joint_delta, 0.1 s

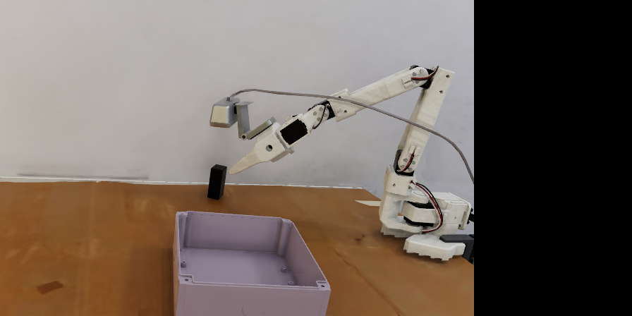R joints 30 -8 42 11 -88, 226 -142 60, 62 -35 -70, 52 85 4, 48. Camera 445 503 274, -30 -91 -28, -95 27 14

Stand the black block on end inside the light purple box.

R501519378660500501
